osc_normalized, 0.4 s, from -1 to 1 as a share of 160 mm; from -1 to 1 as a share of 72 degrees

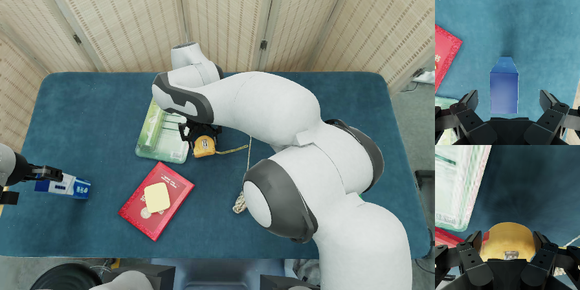R 481 79 54, -49 -16 -86, 31 -95 0, 69. L 285 472 217, 9 4 -100, -8 100 3, 85. Camera 149 -3 870, 38 4 -93, 8 -100 -1

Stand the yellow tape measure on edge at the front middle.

[-0.001, 0.003, 0.051, 0.000, 0.000, 0.000, 0.31, -0.004, 0.003, 0.173, 0.000, 0.000, 0.000, -1.00]
